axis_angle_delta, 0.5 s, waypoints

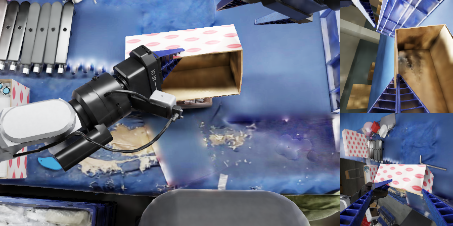R 445 -90 307, 16 64 -75, 5 -76 -64, 99. L 409 13 213, 56 -78 -27, -50 -6 -87, 3. Camera 161 8 865, 19 4 -98, 1 -100 -4

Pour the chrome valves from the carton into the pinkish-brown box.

right position: 0.0 0.0 0.0; rotation: 0.44 -0.71 0.54 0.1; gripper: 10.0
left position: -2.5 -5.8 -0.5; rotation: -0.13 0.99 0.09 20.8; gripper: 0.0
